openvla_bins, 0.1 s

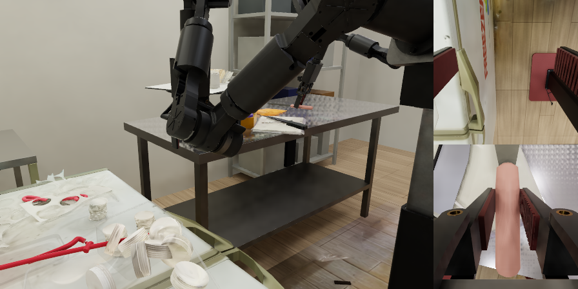R 402 -198 1692, -26 84 48, 61 -23 75, 24. L -65 1 878, -1 95 30, 79 -18 59, 86. Camera 394, -1 -96 -29

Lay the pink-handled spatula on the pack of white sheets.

127 128 128 128 127 128 0 128 128 128 128 128 128 255
